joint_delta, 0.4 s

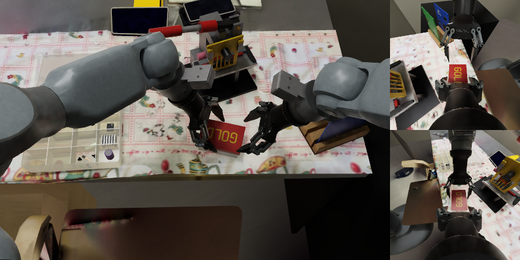R joints 57 52 -120 92 83 -9 -28, 519 -128 71, 17 48 -86, 95 -33 0, 83. L joints 148 79 -88 -56 -56 6 56, 541 -78 33, -16 -47 -87, -95 31 1, 89. Camera 111 13 876, 47 -3 -88, -7 -100 0

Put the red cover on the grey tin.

R629432470607491445480499 L436443495423492522520505
